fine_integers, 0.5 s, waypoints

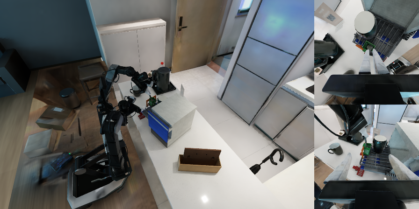R 273 -7 252, 84 51 -18, 52 -85 0, 101. L 382 76 254, 53 -24 -81, -63 -75 -19, 13. Camera 87 -825 1055, 27 66 -70, 93 -38 0
27275,-741,25178,-20914,-5882,-17512,10083,38218,7583,25402,27518,-11034,9538,1297

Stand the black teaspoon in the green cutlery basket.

27277,-747,25187,-20904,-5855,-17518,10100,38017,7688,23978,27537,-10913,9692,0
